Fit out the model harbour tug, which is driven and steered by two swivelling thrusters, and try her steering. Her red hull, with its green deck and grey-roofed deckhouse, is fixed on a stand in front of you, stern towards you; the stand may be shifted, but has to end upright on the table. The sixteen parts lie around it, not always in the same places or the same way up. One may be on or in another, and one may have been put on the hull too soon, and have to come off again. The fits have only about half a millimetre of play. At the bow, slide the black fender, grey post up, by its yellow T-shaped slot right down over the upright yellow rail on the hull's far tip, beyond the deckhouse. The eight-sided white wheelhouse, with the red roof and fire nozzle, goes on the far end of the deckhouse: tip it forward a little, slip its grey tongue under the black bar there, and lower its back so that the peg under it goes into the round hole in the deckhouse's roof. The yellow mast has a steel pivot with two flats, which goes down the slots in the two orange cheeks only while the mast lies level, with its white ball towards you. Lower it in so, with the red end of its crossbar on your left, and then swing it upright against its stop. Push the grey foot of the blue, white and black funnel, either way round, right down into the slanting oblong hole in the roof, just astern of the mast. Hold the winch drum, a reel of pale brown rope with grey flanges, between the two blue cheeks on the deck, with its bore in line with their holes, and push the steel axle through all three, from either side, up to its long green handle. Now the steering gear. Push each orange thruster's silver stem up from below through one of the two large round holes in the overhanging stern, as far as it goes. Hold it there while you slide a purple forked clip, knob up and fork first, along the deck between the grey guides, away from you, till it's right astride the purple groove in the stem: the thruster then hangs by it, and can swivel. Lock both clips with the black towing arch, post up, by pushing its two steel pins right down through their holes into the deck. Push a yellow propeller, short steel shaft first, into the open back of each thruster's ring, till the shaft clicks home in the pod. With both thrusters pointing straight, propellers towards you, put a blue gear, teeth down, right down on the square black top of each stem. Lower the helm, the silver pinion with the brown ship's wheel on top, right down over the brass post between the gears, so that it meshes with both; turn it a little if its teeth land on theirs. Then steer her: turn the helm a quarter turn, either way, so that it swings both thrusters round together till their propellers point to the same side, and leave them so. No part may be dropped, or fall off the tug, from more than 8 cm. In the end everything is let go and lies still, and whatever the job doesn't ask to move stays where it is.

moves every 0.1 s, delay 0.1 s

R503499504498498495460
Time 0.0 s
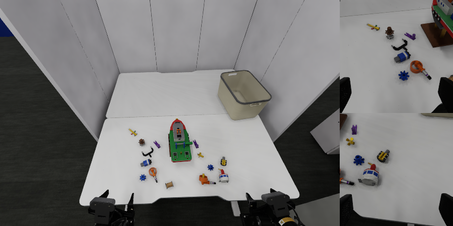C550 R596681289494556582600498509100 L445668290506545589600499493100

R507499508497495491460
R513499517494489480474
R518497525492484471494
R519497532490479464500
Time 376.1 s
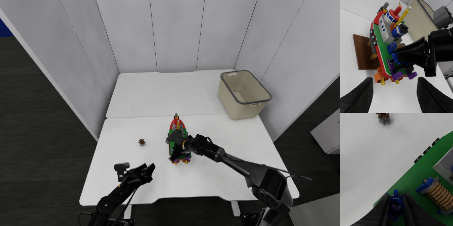C550 R506684345455581538569505572017 L473669320549532581574435480051

R500502502 L501502500
L502501499
hold
hold
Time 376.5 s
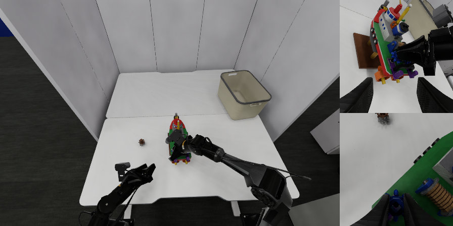C550 R506685345455581538569504573017 L473669320549532581574436480051

hold
R501501501500496499490
R501502501500493499490
R500503500500493499490
R499502499499496499490
hold
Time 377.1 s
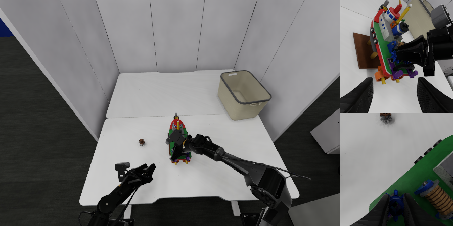C550 R506686346454581536565502576017 L473670320550533581574436480051

hold
R500498499
R500498499
hold
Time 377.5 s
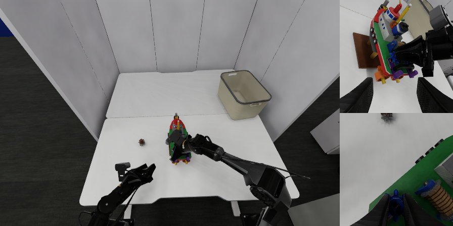C550 R506686346454582536564502577017 L473670320550533580574436480051

hold
hold
hold
hold
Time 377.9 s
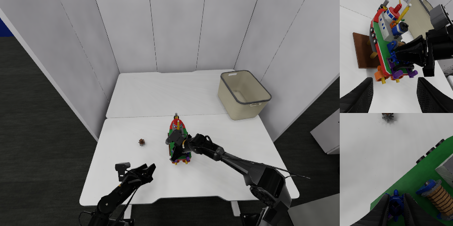C550 R506686345454582535564503577017 L473670320550532580574436480051

R499500500
R498501499
R498502499
R499503499
R499503499
R499504499
R499504499
R499504500
R499503499
R499503499
R499503499
R499503499
R499502499
hold
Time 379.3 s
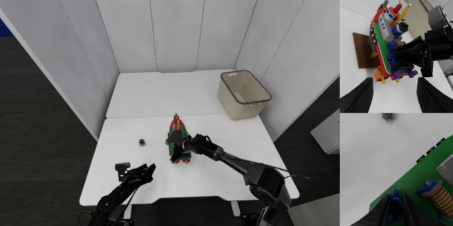C550 R506687346454582535564503577017 L473669320550532580574436480051

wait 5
R499502500499500499490
R499505499
R499507500499499499490
R500508501499499499490
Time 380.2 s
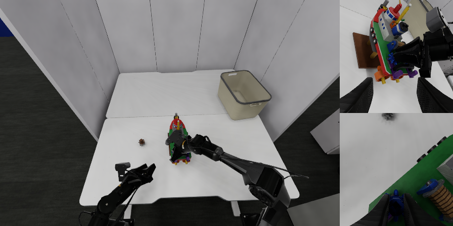C550 R506688346455582535564503577017 L473669320550532580574436480051

R500506501
R500505500
R499504499499499499490
R499504499
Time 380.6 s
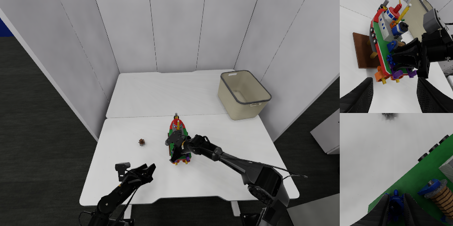C550 R506689346455582534564503577017 L473669320550532580574436480051

R499504499
R500504499
R500504499
R500504500
R499503499
R500503499
R500503499
R500503500
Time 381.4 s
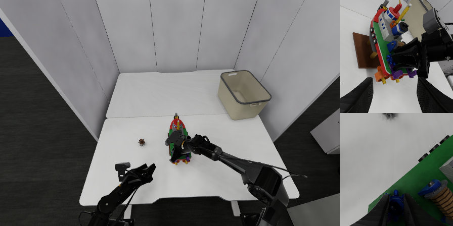C550 R506689346455583534563503578018 L473669320550532580574436480051

R500503500
R500502500
R500499500500502500490
R499495499501504501490
R499496500501506501490
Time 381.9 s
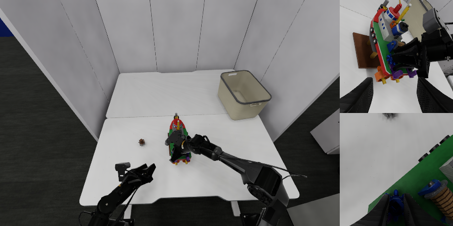C550 R506689346455583534564503577018 L473669320550532580574436480051

R499497500501508501490
R499497500501508501490
R499497500501508500490
R499497499501505500490
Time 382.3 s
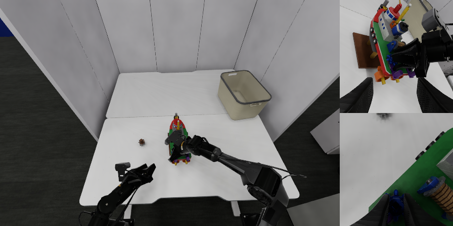C550 R506689346457583536569504573018 L473669320550532580574436480051

R499497499
R499497499
R499497499
R499497499
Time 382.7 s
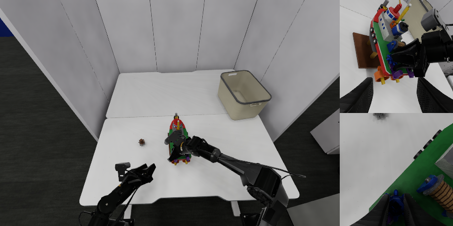C550 R506689345459583538572503570018 L473669320550532580574436480051

R499498499
R499498499
R499498500
R499498500
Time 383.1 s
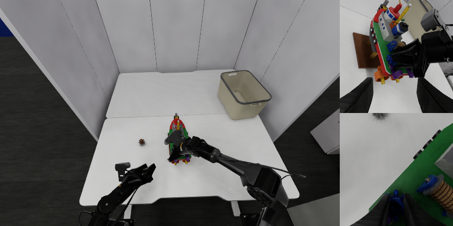C550 R506689345460583539572503569018 L473669320550532580574436480051

R499498500
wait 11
R501498501500500500518 L498503507496500502494
R502498501500500500518 L496506514492499505494
R501498501500500500515 L490514532485497511500
R503500502 L483521546479495517500
